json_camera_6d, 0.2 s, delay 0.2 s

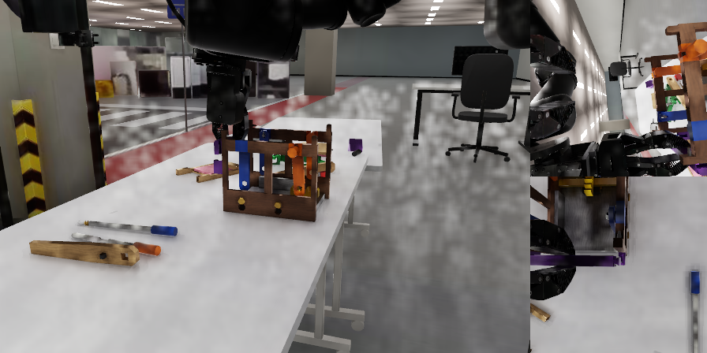R -76 -79 967, 0 97 25, -95 -7 30, 14. L 23 -226 797, 37 -12 92, -92 -20 34, 37. Camera 318, 0 -96 -27
{"right": {"position": [-0.076, -0.079, 0.967], "rotation": [-0.306, 0.237, -0.922, -0.952, -0.075, 0.296], "gripper": 0.014}, "left": {"position": [0.023, -0.226, 0.797], "rotation": [-0.140, 0.973, 0.186, -0.920, -0.197, 0.340], "gripper": 0.037}}

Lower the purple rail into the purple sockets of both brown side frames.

{"right": {"position": [-0.071, -0.068, 0.967], "rotation": [-0.315, 0.229, -0.921, -0.949, -0.074, 0.306], "gripper": 0.000}, "left": {"position": [0.023, -0.226, 0.797], "rotation": [-0.139, 0.973, 0.186, -0.920, -0.196, 0.339], "gripper": 0.037}}
